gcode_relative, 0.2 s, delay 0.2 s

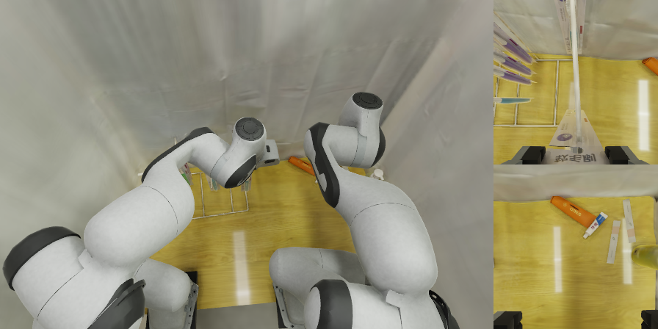R 329 -348 347, -2 0 -100, 3 -100 0, 78. L 333 -60 318, 15 2 -99, 10 -99 -1, 40. Camera -91 -42 1126, 48 -2 -88, -5 -100 -1

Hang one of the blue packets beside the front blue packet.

T2 G91 G1 X14.1 Y2.2 Z-0.7 A0.0 B0.0 C0.0 S36.0
